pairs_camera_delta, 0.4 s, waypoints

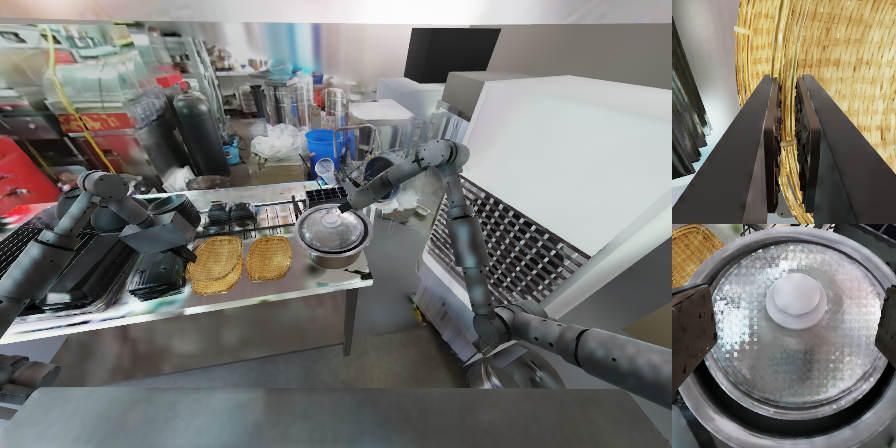R 43 -65 694, -54 27 80, 63 -51 59, 66. L -452 107 702, 24 66 71, 96 -26 -8, 5. Base. Camera 655, 1 -75 -66

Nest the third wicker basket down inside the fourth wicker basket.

R: position x=+0 y=+0 z=+0 rotation rx=+0.1 ry=+0.0 rz=+0.0 grip=-1 | L: position x=-12 y=+17 z=+12 rotation rx=-0.4 ry=-0.7 rz=-0.6 grip=-5 | base forward=+0 left=+0 turn_left=+0.1
